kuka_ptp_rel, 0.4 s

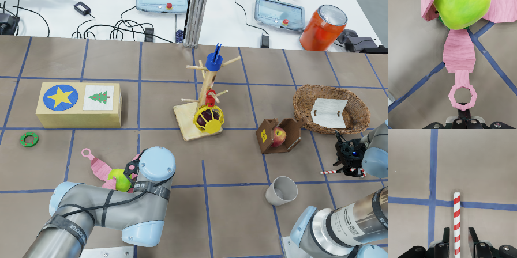R joints 47 -90 139 -139 -89 -137, 353 -516 51, 0 0 -100, 100 7 0, 25. L joints -103 -69 -145 -55 91 -64, 232 184 102, 0 0 -100, 78 -63 0, 1. Camera 1 199 954, 49 -16 -86, -8 -99 14

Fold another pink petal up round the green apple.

R: GRIP(25.6)
L: PTP_REL {A1 3.71, A2 0.84, A3 1.05, A4 -1.81, A5 -0.06, A6 3.72}
L: GRIP(0.0)
